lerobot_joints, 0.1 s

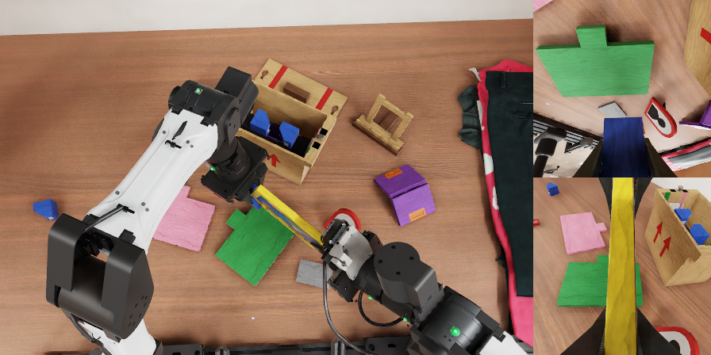R joints 43 33 19 -16 -3 -8, 184 -62 166, 60 63 -49, 76 -65 9, 12. L joints -27 106 91 -77 21 -75, 279 48 156, -19 -30 -93, 76 -64 5, 27. Camera 24 31 896, 36 -1 -93, -4 -100 0
{"right_j1.pos": 42.7, "right_j2.pos": 32.9, "right_j3.pos": 18.7, "right_j4.pos": -16.1, "right_j5.pos": -3.0, "right_j6.pos": -8.2, "right_grip.pos": 13, "left_j1.pos": -26.5, "left_j2.pos": 106.4, "left_j3.pos": 90.6, "left_j4.pos": -76.5, "left_j5.pos": 20.6, "left_j6.pos": -75.5, "left_grip.pos": 29}

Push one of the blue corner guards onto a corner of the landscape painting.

{"right_j1.pos": 42.5, "right_j2.pos": 32.6, "right_j3.pos": 18.9, "right_j4.pos": -15.8, "right_j5.pos": -3.1, "right_j6.pos": -8.3, "right_grip.pos": 0, "left_j1.pos": -26.7, "left_j2.pos": 105.5, "left_j3.pos": 90.7, "left_j4.pos": -76.6, "left_j5.pos": 20.5, "left_j6.pos": -75.4, "left_grip.pos": 0}
